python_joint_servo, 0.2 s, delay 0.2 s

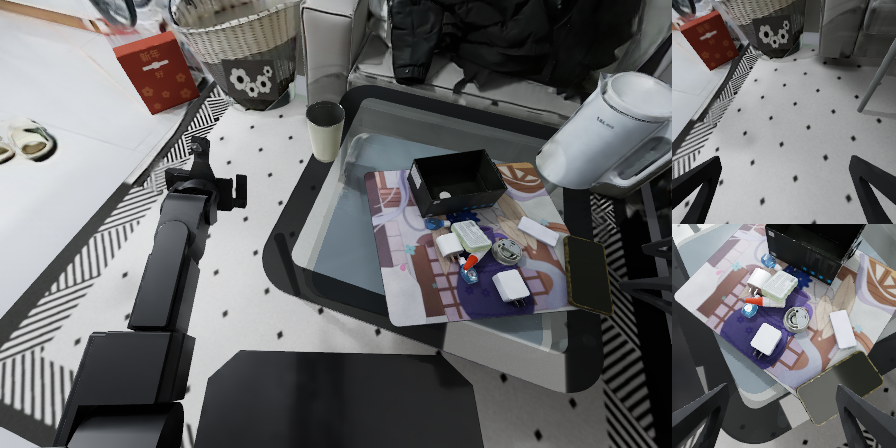R joints 31 56 -29 -103 -61 47 55, 380 -411 194, 42 40 -81, 69 -73 -1, 82. L joints 6 -8 1 86 0 0 -36, 611 279 72, 83 11 -54, 3 -99 -15, 99. Torso joints 200. Base. Camera 216 23 581, 50 0 -87, 2 -100 2
right.servo_j([0.542, 0.977, -0.498, -1.802, -1.064, 0.827, 0.955])
right.gripper.move(0.082)
left.servo_j([0.111, -0.146, 0.020, 1.499, -0.008, -0.007, -0.620])
left.gripper.move(0.099)
torso.move(0.200)
base.move(0.000, 0.000, 0.000)

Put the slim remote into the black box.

right.gripper.move(0.081)
base.move(0.019, -0.006, 0.010)
